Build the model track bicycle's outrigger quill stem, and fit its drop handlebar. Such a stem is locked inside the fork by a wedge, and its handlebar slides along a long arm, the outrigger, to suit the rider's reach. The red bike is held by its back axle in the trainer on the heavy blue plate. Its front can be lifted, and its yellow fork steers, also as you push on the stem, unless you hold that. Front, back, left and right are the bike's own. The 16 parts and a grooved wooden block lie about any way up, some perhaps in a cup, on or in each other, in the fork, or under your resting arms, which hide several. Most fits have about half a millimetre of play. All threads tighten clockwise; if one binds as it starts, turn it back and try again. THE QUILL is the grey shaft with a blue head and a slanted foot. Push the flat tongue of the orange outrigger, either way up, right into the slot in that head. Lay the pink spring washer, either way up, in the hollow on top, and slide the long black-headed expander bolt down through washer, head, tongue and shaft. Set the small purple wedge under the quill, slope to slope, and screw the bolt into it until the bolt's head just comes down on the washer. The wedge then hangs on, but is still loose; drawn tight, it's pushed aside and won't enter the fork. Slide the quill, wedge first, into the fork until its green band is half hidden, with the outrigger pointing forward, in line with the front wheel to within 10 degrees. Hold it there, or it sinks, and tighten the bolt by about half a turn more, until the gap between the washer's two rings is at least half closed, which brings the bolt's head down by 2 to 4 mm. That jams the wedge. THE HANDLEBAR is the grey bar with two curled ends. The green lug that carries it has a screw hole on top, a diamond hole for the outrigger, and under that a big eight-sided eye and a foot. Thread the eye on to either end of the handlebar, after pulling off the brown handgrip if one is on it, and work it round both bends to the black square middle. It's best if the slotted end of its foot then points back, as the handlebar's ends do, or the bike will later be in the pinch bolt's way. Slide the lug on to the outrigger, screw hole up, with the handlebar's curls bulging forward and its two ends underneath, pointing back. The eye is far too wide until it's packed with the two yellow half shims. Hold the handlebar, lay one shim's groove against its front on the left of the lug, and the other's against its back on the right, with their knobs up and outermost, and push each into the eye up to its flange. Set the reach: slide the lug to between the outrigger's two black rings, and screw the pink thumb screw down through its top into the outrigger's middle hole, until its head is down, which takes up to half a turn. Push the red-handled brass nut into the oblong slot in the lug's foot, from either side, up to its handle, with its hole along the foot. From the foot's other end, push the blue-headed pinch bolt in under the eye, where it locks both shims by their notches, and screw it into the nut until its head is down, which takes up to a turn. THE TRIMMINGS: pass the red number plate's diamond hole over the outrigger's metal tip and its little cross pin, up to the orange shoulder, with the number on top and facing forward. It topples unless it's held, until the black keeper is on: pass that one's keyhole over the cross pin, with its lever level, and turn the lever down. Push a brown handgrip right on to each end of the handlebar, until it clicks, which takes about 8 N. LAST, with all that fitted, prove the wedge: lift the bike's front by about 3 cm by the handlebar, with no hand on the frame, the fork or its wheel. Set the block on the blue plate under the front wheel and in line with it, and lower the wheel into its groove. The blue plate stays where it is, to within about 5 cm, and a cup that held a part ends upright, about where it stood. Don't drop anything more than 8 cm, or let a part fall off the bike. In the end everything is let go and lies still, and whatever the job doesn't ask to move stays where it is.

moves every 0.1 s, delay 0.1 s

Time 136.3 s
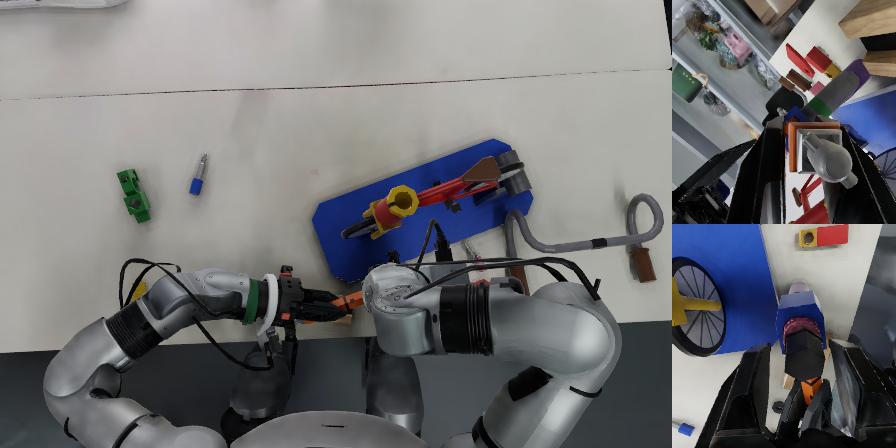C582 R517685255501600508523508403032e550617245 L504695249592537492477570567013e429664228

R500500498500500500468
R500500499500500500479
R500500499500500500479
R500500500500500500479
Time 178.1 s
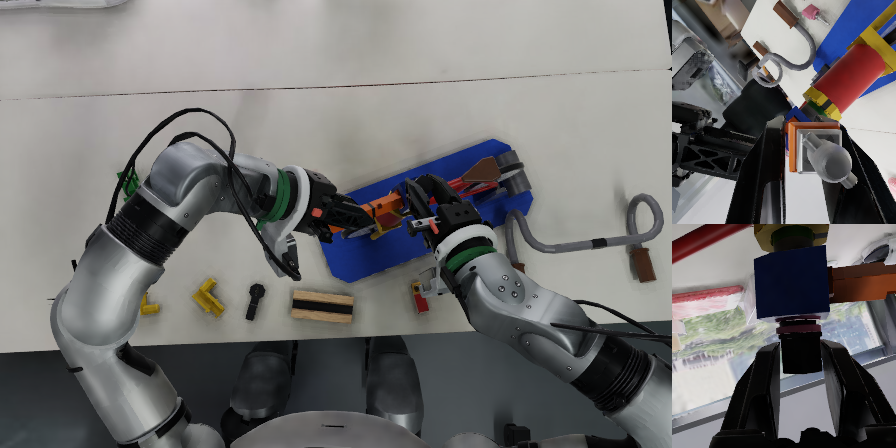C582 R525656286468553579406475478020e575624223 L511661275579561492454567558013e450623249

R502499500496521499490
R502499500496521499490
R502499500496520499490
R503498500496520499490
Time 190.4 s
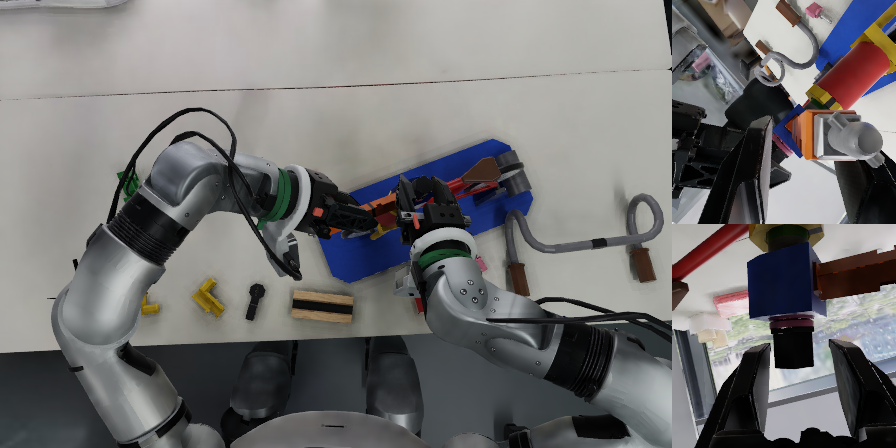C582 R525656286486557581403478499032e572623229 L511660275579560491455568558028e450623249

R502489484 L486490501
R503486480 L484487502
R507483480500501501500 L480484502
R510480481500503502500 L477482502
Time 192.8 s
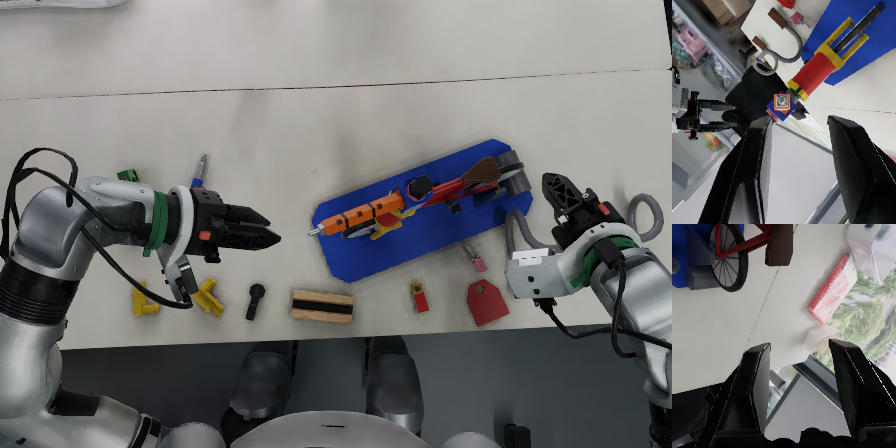C582 R562651283485571569449434556032e580629208 L485653269581559497454566559028e433621234

R528520493492507509500 L501506493497502502500
R530523492491507509500 L501503497
R525526491492506510500 L501501498
R521530489492505510500 L501501498
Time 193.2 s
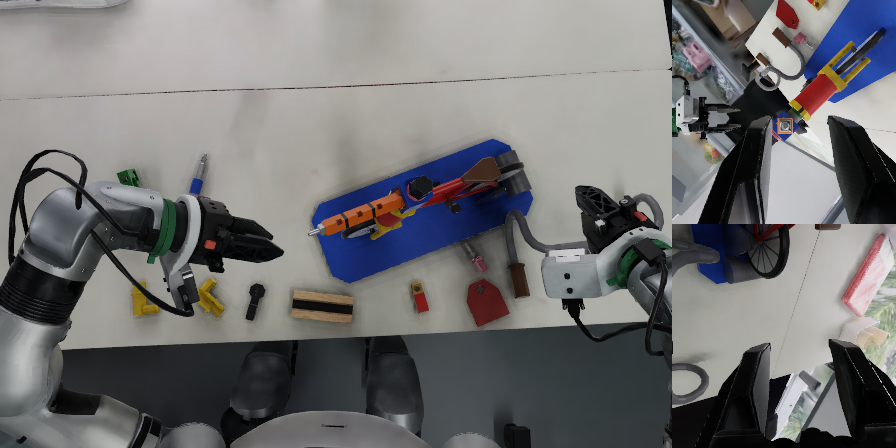C582 R573659280485577562461438568032e580629207 L485655266579560493454567558028e433622234

R517532488492504510500 L501501498
R510519492495502507500
R505520492496502508500
R502526490496502510500
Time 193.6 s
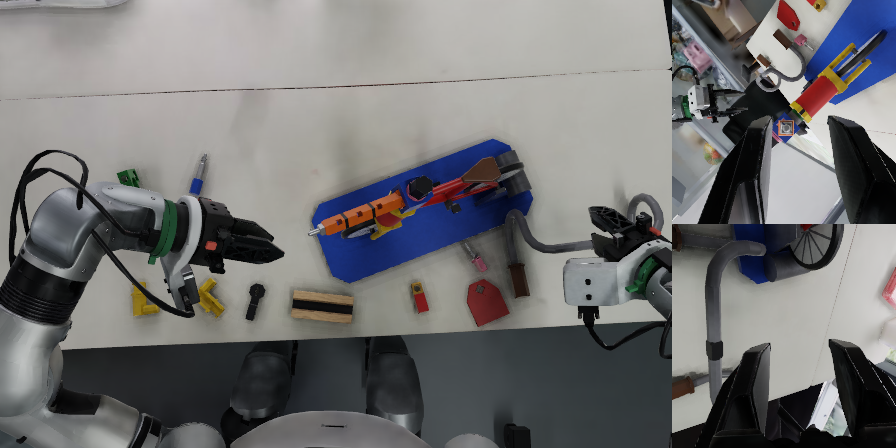C582 R580670276482581556470442575032e580630207 L485655266579560492454568558028e433622234

R503531487494502512500
R501521491497502510500
R501515492498502509500
R500513492499503508500
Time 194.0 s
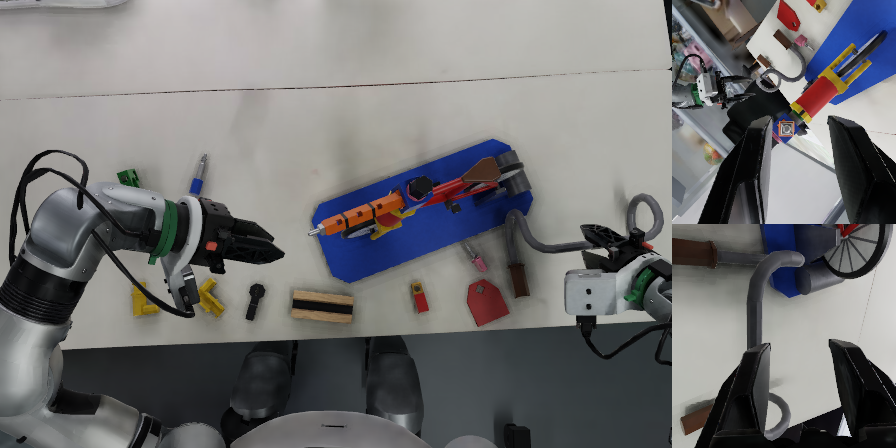C582 R581680271475583550477445580032e580631208 L485655266579560492454568558028e433622234

R501514491499503508500
R498511494500503507500
R499508495500503506500
R499505497500502505500
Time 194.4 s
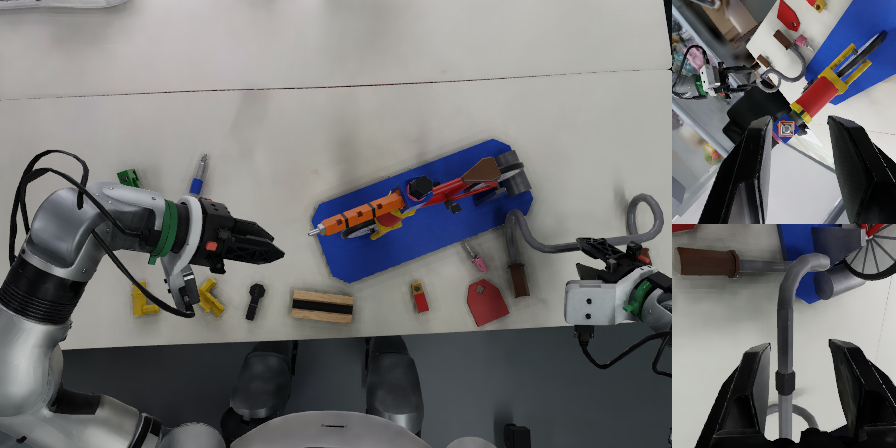C582 R581685268472583549482446582032e580631209 L485655266579560492454568558028e433622234

R499505497500502505500
R500505497500503505500
R499505497500502505500
R500505497500502505500
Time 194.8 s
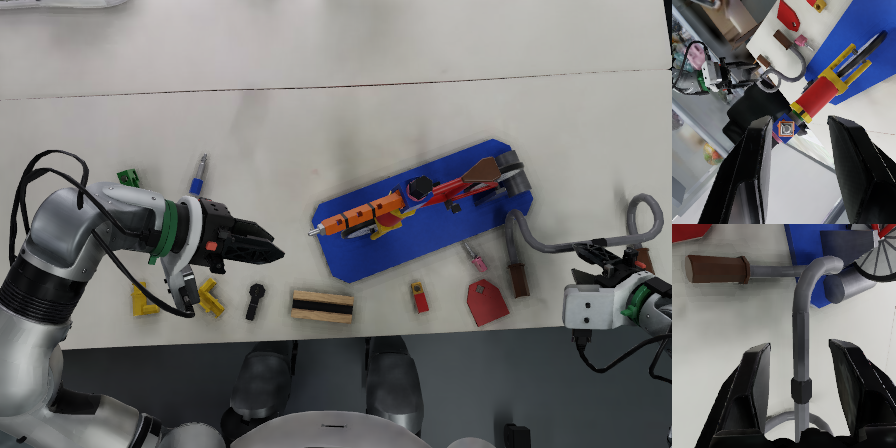C582 R581688266469582548485446583032e580631209 L485655266579560492454568558028e433622234

R500502499501502504500
R501499501501502503500
R500497502
R501498501
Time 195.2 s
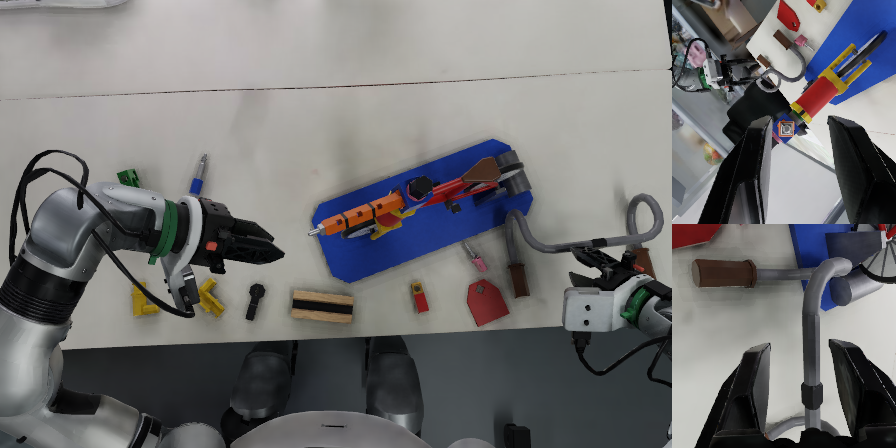C582 R581689266467582547487446583032e581632210 L485655266579560492454568558028e433622234

R500498501
R500498501
R500498501
hold
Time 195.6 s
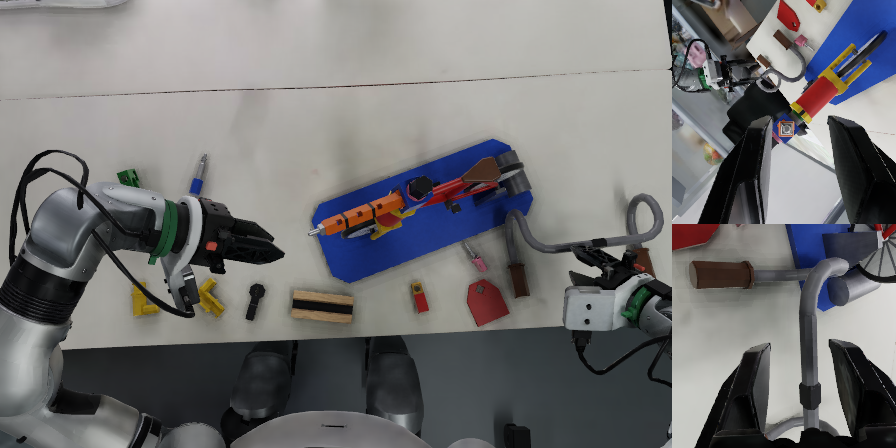C582 R581689266467581548488446583032e580632210 L485655266579560492454568558028e433622234

hold
hold
hold
R497505505502500500500
R495509510503500501500
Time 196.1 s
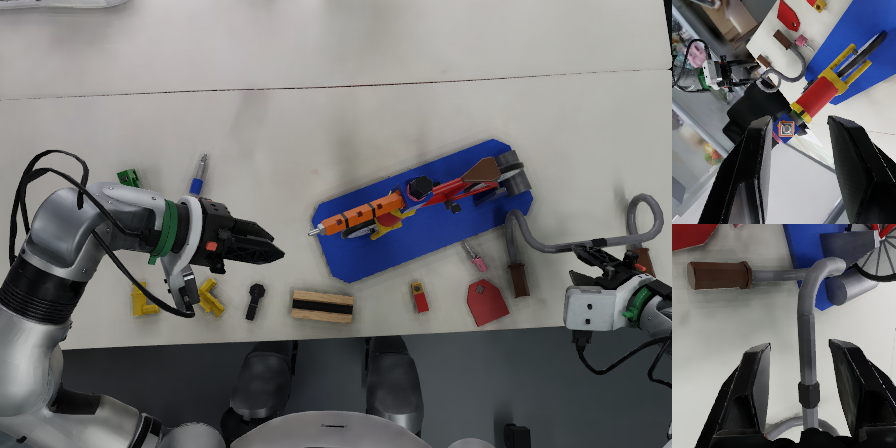C582 R581689266466581549489445583032e580632211 L485655266579560492454568558028e433622234

R493512512503499500500
R494510509
R498508507
R497508505
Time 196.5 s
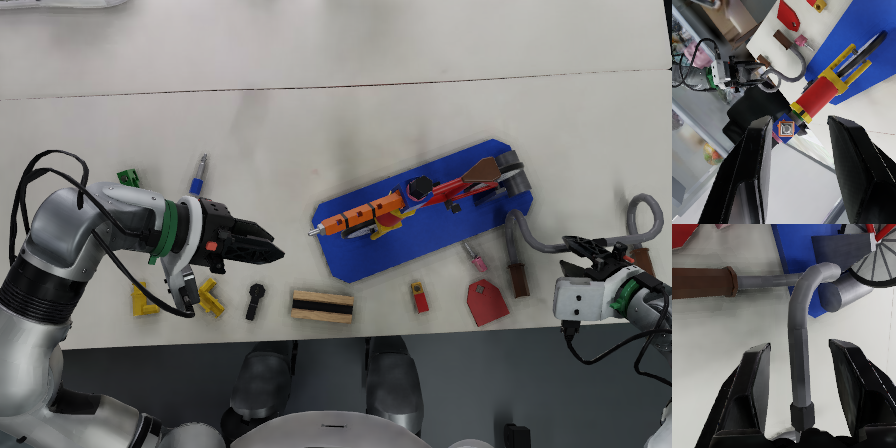C582 R579692270466578552489442581032e580632214 L485655266579560492454568558028e433622234

R496508505
R498507504
R498507504
R498507504
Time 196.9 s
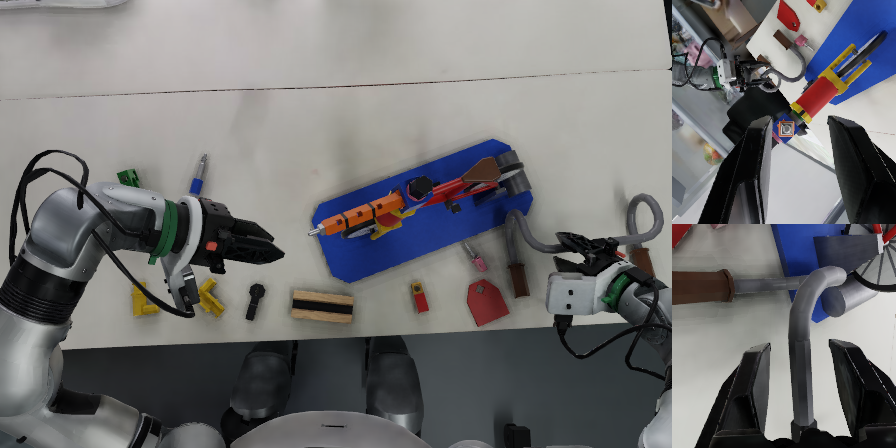C582 R578694271465579551489442581032e580633216 L485655266579560492454568558028e433622234

R498505504
R499503502
R500501501
hold
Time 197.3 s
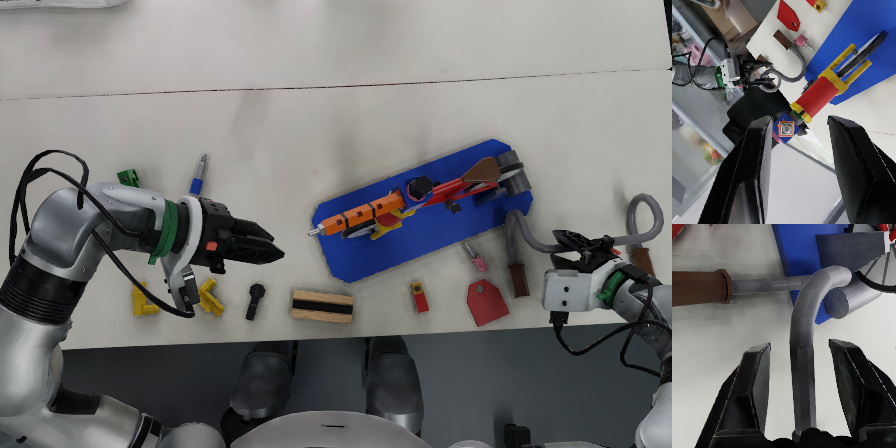C582 R577696272466579551489442581032e580634217 L485655266579560492454568558028e433622234

hold
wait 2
R499500501500499500468
R499500500500499500468
R500500500500500500483
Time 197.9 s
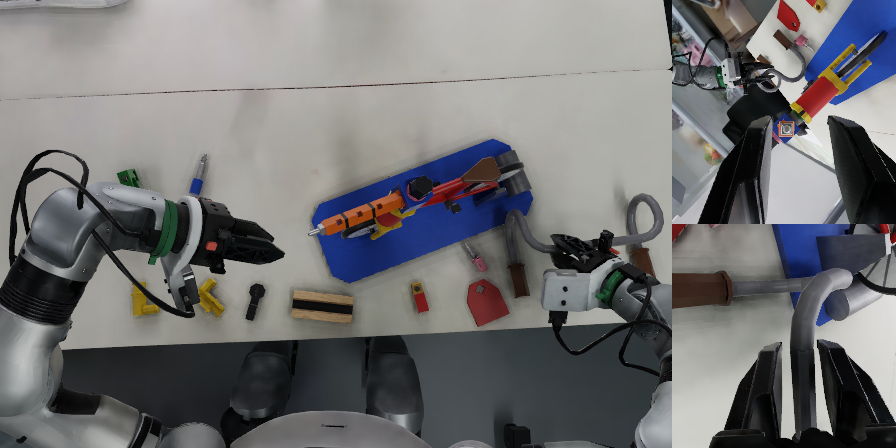C582 R577696272465579551488442581015e580634218 L485655266579560492454568558028e433622234

R501500500500500500489
R501500500500500500489
R501500500500500500489
hold
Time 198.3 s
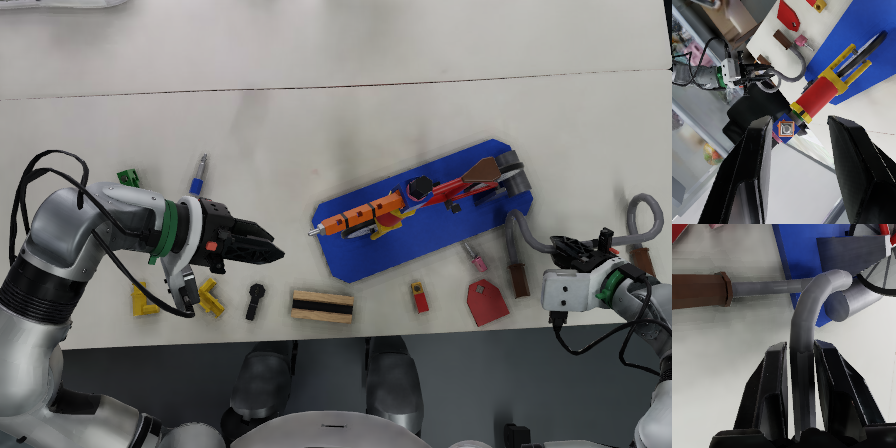C582 R577696272465579551488443581012e580634218 L485655266579560492454568558028e433622234

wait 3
R500495500
R500489500
R500479501501500500490
R497470502502498500490
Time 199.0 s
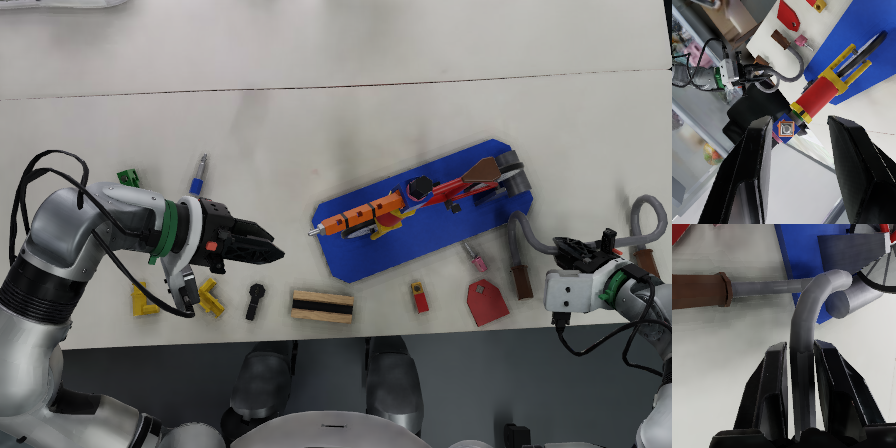C582 R578694272466580550488444582012e580633216 L485655266579560492454568558028e433622234

R496468502503492496490
R494469501504486492490
R496472499505483488490
R500473498505483485490
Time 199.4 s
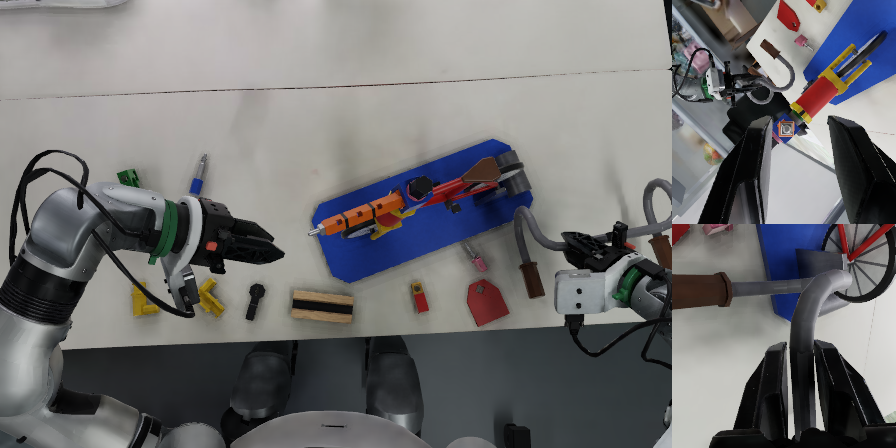C582 R577684272466580550477442578012e580631213 L485655266579560492454568558028e433622234

R501476496504484484490
R501477495504484484490
R501480493504484484490
R499483493503484484490
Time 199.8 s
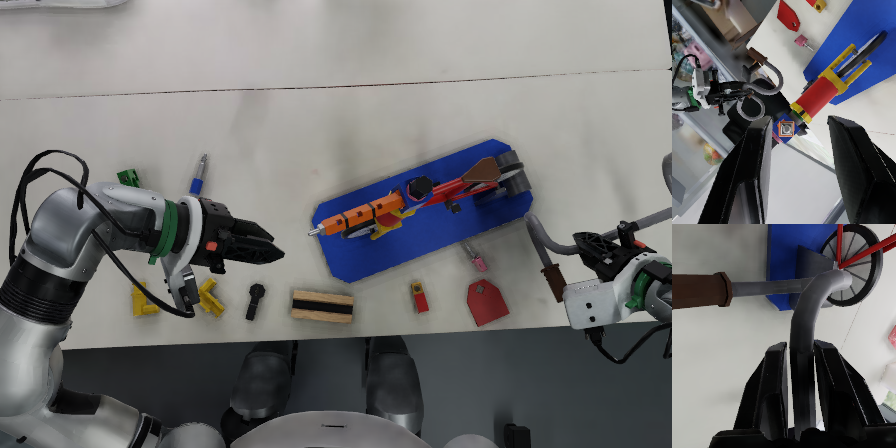C582 R578676271471583547453445569012e580630210 L485655266579560492454568558028e433622234

R497486493503483484490
R494487492502482485490
R489489493503481487490
R486490493503481488490
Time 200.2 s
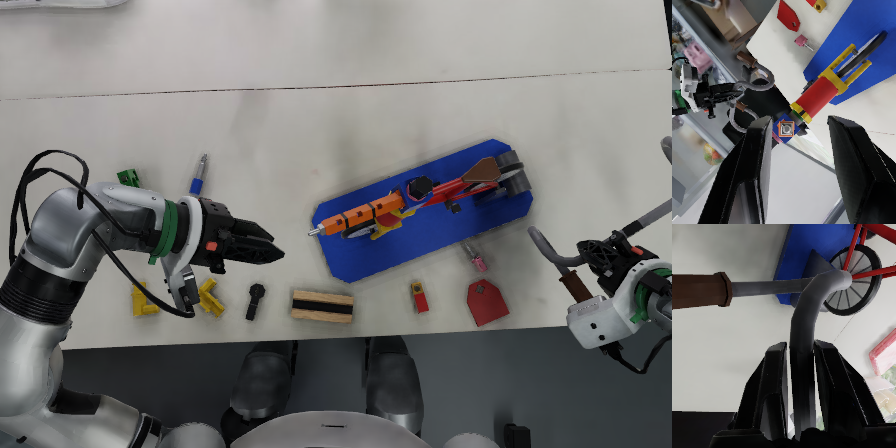C582 R577671268477587544432453556012e580630208 L485655266579560492454568558028e433622234

R481491494504480489490
R478490495505479491490
R474488495506479493490
R471486496507478494490
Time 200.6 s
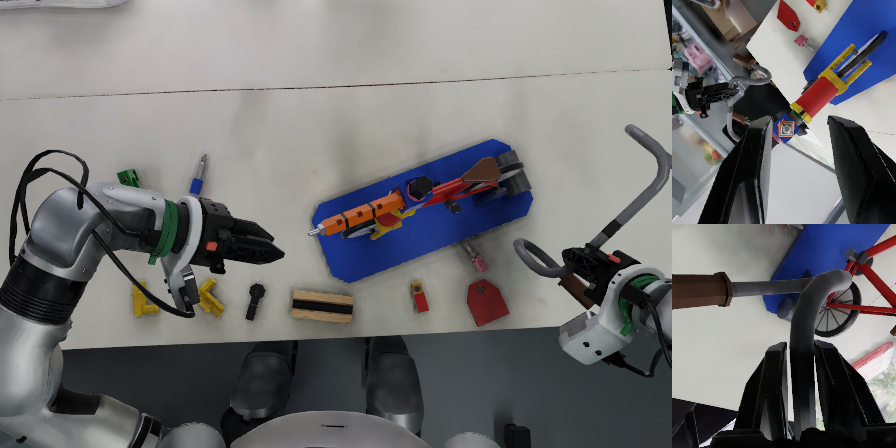C582 R571668265477588542416460537012e580629207 L485655266579560492454568558028e433622234

R469484497509479495490
R468483497510479496490
R466481498511479497490
R465481498511479497490
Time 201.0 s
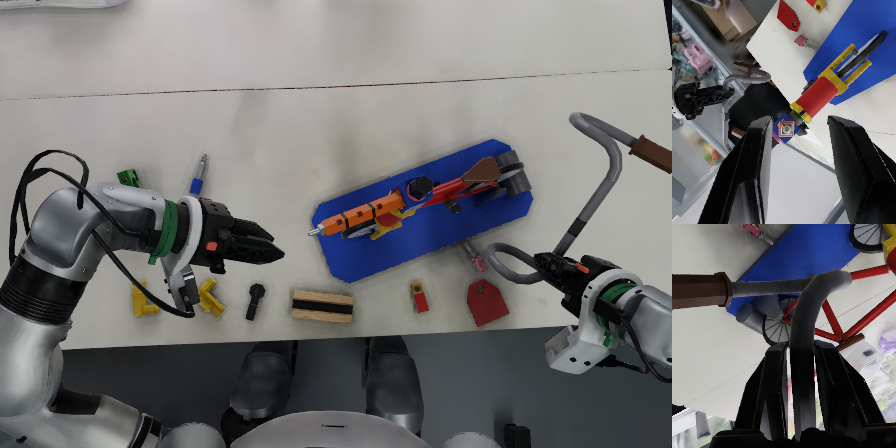C582 R561663264470584544409461512012e580629207 L485655266579560492454568558028e433622234

R463483498510479497490
R461486498509479497490
R459491497507479498490
R458495497506479499490
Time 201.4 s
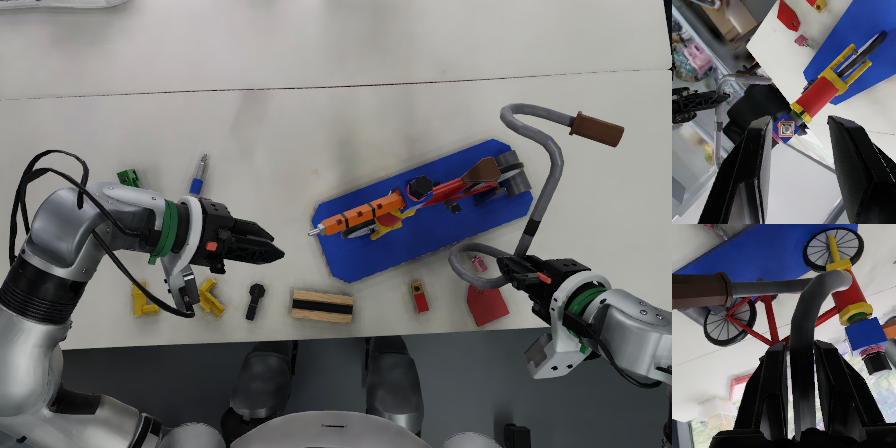C582 R548658264460581544408463485012e580628209 L485655266579560492454568558028e433622234

R457502495503478500490
R458506494502479501490
R473505496501486500490
R475507494500487501490
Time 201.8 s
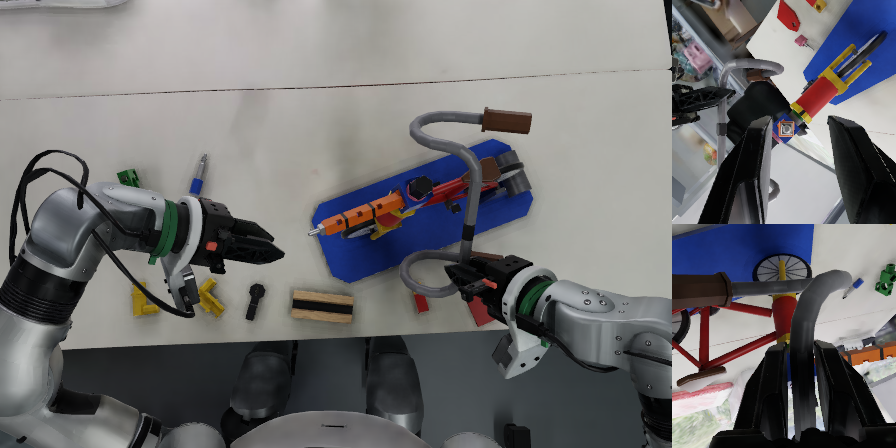C582 R534660261449579533416462462012e578626214 L485655266579560492454568558028e433622234

R470509492499484502490
R475508493499487502490e497502516
R477507492499488502490e498505514
R477504491500488503490
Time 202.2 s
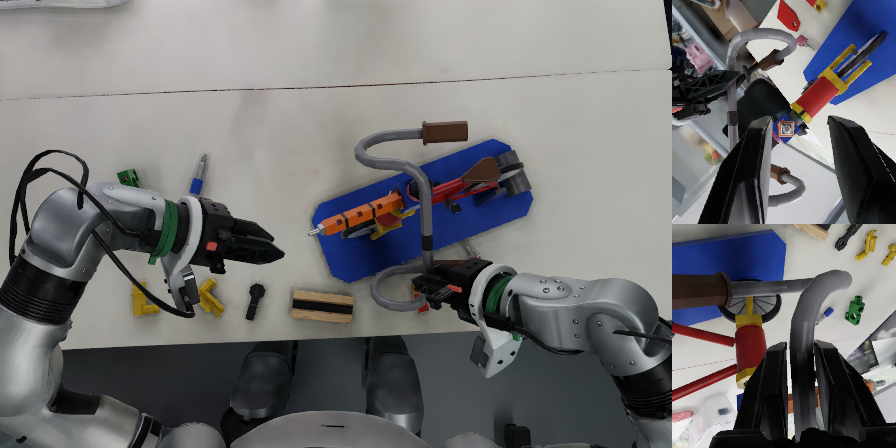C582 R525664258443580520423457453012e577625219 L485655266579560492454568558028e433622234

R474500491502486504490
R484500495502492503490
R488502495501494502490
R488501494500494502490
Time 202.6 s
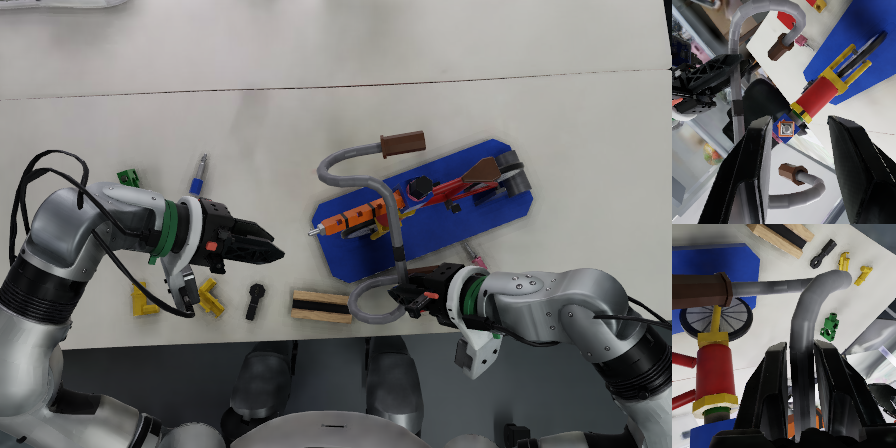C582 R518666255438578512431453444012e576626223 L485655266579560492454568558028e433622234

R489502494500493502490
R490501495500494502490
R492501496501495502490
R492501496501495502490
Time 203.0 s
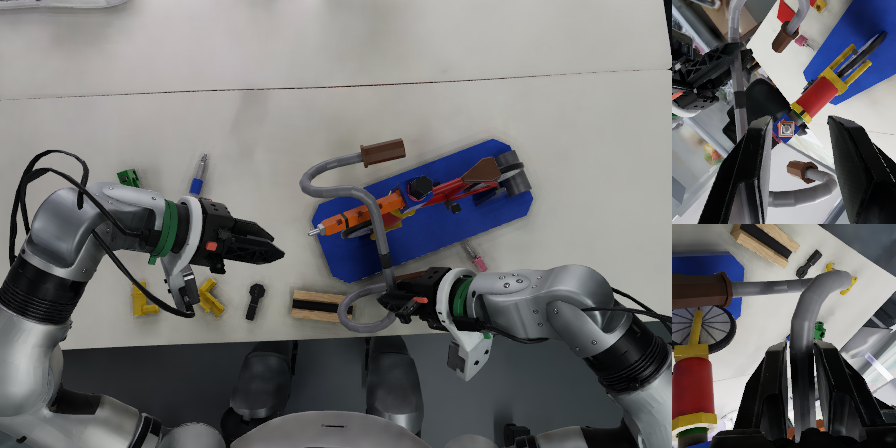C582 R515667253436576505436450441012e576626225 L485655266579560492454568558028e433622234

R492501495501495501490
R492501496501495501490
R493500497501497501490
R496499499
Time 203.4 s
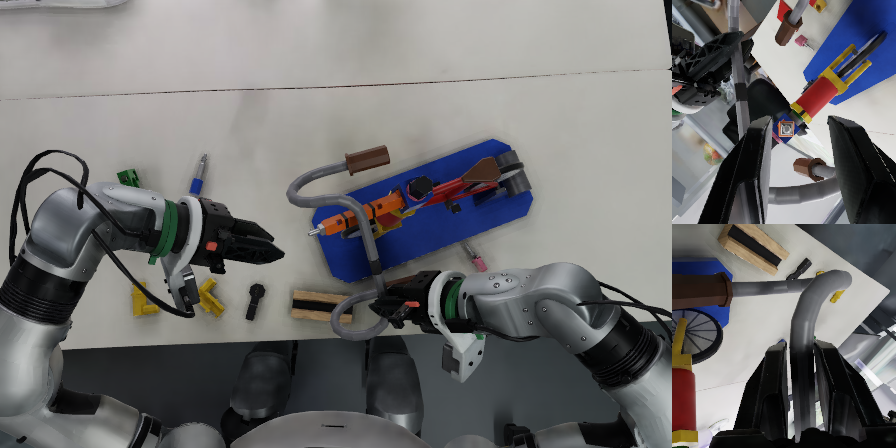C582 R513668251434575501440448439012e575627227 L485655266579560492454568558028e433622234

R498498500
R498498500
R498498500
R498498500
R498498500
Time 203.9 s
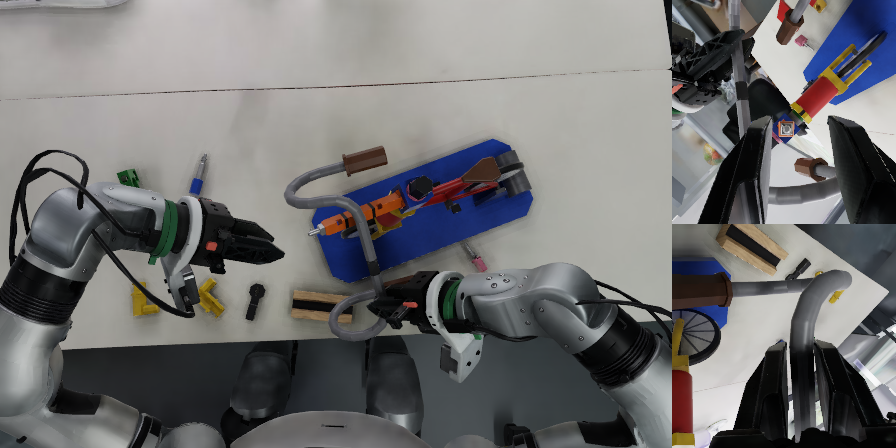C582 R512668251434575501440449439012e575627227 L485655266579560492454568558028e433622234

hold
hold
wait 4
L500515496496500505500
L500530493492499510500
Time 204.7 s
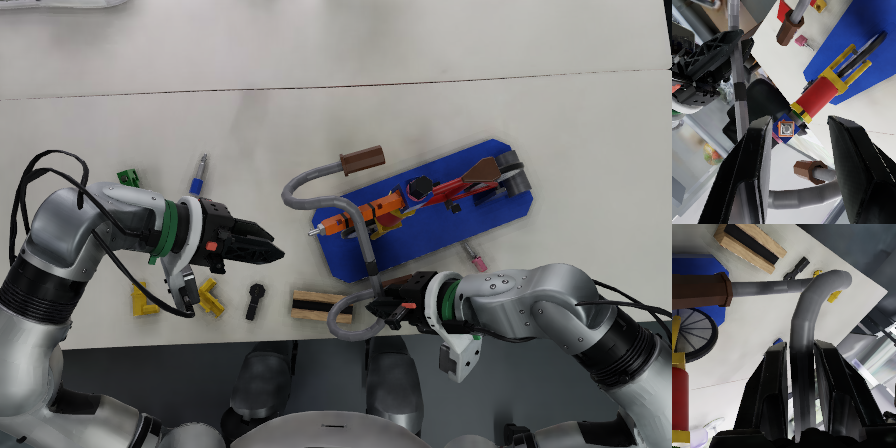C582 R512668251434575502441449438012e575627227 L485656266579561492454567557028e433622235

L501529492492499510500
L507525486492504509500
L514524480491508510500
L512518483492507507500
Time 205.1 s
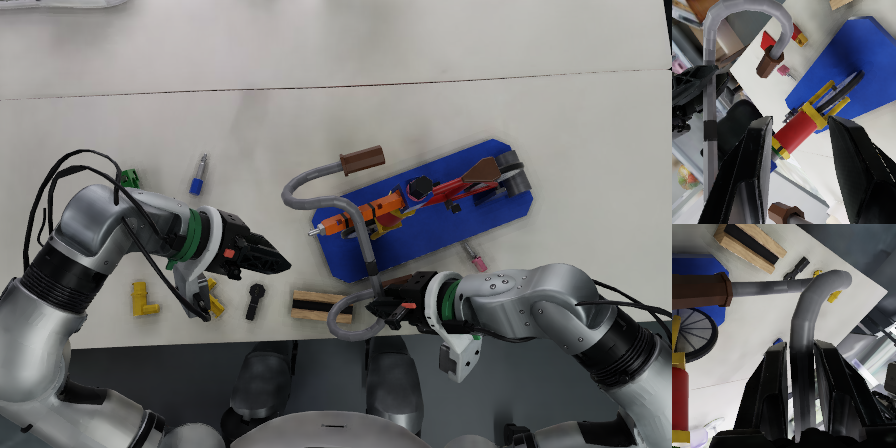C582 R512668251434575502441449438012e575627227 L487666262570569484447566553028e435623238

L509517483490503506500
L506519481486500507500
L511524482485500507500
L512523488487499505500
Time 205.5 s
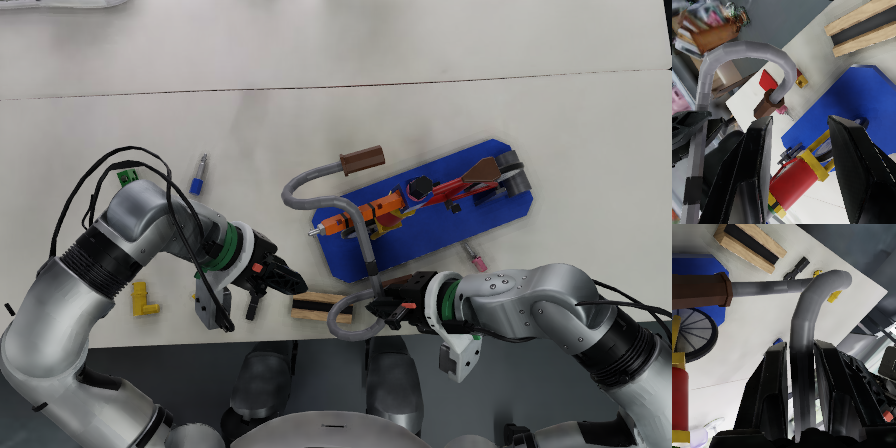C582 R512668251434575502441449438012e575627227 L491673255562572470443568547028e439624242

L512521494490498503500
L509515498494498502500
L509510499497498501500
L509506500
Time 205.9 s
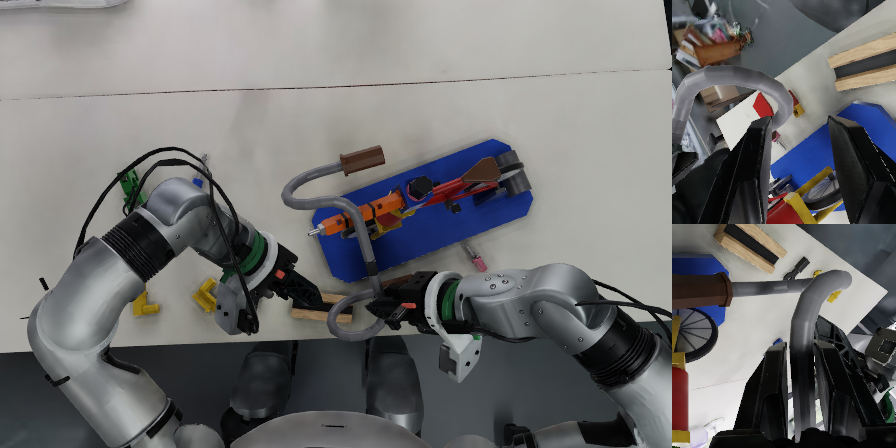C582 R512668251434575502441449438012e575627227 L495680252559571462440570539028e444627247

L510505500
L509504499
L508504499499500500500
L507504499
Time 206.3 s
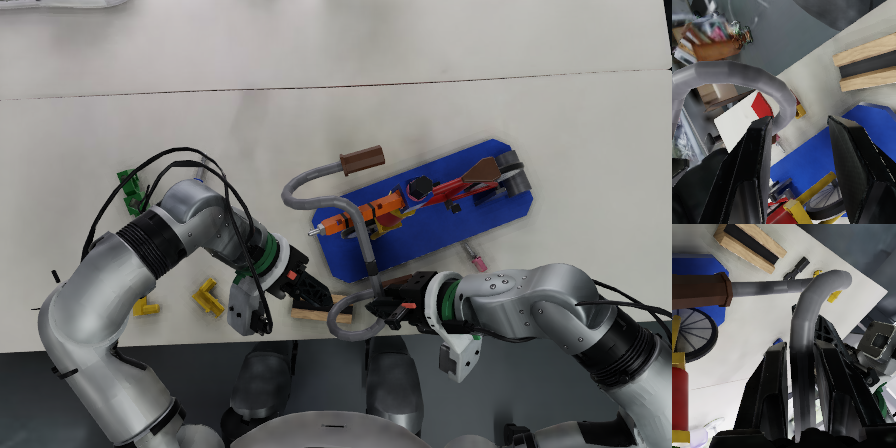C582 R512668251434575502441449438012e575627227 L498682252559571462440570538028e446627248

L507504499
L505502501
L503501500
hold
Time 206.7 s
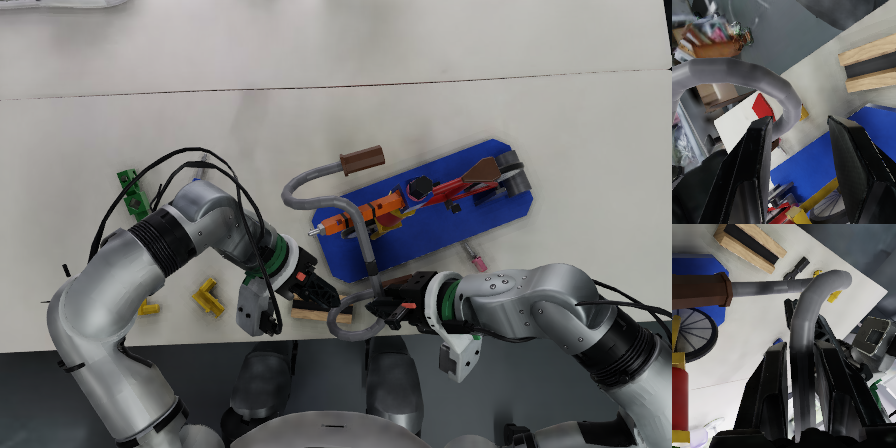C582 R512668251434575502441449438012e575627227 L500683251559571462440570538028e447628249

hold
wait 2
L506503498
L509506497501499499500
L511507497
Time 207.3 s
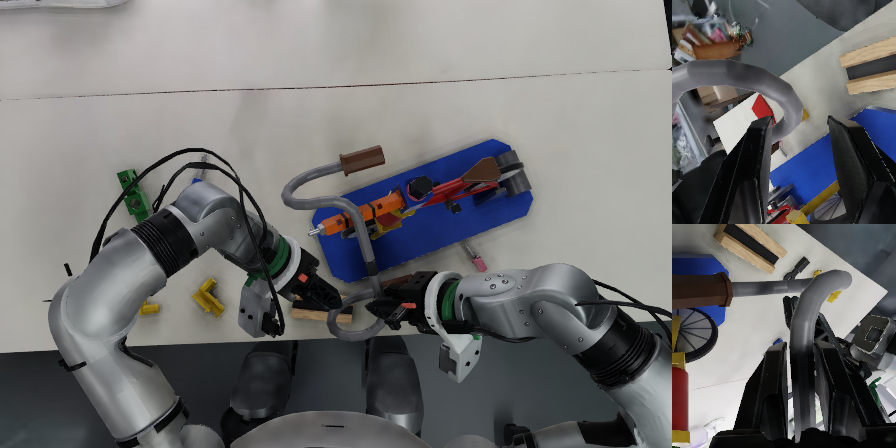C582 R512668251434575502441449438012e575627227 L501684251559571461440570538028e448628249

L508504498
L506504498
L505504498
L505506497
